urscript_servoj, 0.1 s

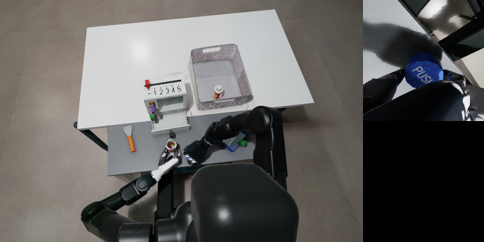R joints -104 -20 133 -6 -50 -10 -36, 316 4 38, 11 12 -99, -76 65 0, 60, tips -15 70 175, -16 146 184, -23 96 122, -42 99 120, -60 102 115. L joints -15 40 -59 -18 150 9 -1, 364 102 33, 98 -9 -15, -10 -100 -1, 44, tips -4 91 170, -6 152 180, 4 105 117, 24 109 118, 42 111 116. Camera 63 58 1043, 40 -1 -91, -8 -100 -2
servoj([-1.8137, -0.3487, 2.3136, -0.1047, -0.8714, -0.1831, -0.6204]) # right
rq_move(99) # right
set_thumb([-0.015, 0.070, 0.175]) # right
set_index([-0.016, 0.146, 0.184]) # right
set_middle([-0.023, 0.096, 0.122]) # right
set_ring([-0.042, 0.099, 0.120]) # right
set_little([-0.060, 0.102, 0.115]) # right
servoj([-0.2587, 0.6940, -1.0304, -0.3190, 2.6178, 0.1574, -0.0114]) # left
rq_move(136) # left
set_thumb([-0.004, 0.091, 0.170]) # left
set_index([-0.006, 0.152, 0.180]) # left
set_middle([0.004, 0.105, 0.117]) # left
set_ring([0.024, 0.109, 0.118]) # left
set_little([0.042, 0.111, 0.116]) # left

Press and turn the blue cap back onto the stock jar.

servoj([-1.8942, -0.4057, 2.2800, -0.1674, -0.8570, -0.1493, -0.5957]) # right
rq_move(217) # right
servoj([-0.2600, 0.6944, -1.0332, -0.3230, 2.6165, 0.1539, -0.0090]) # left
rq_move(255) # left
